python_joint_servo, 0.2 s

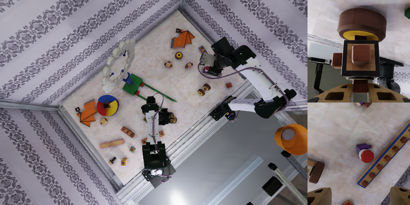R joints -7 81 76 -75 5 -37, 269 -348 180, 17 -12 -98, 50 -85 19, 55. L joints -34 118 80 -72 51 -72, 177 18 77, -63 -50 -59, 68 -72 -11, 13. Camera 259 98 950, 9 -6 -99, -65 -76 -1
right.servo_j([-0.117, 1.409, 1.331, -1.302, 0.092, -0.653])
right.gripper.move(0.055)
left.servo_j([-0.589, 2.056, 1.391, -1.258, 0.898, -1.256])
left.gripper.move(0.013)

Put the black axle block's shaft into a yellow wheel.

left.servo_j([-0.613, 1.990, 1.317, -1.141, 0.787, -1.306])
left.gripper.move(0.000)
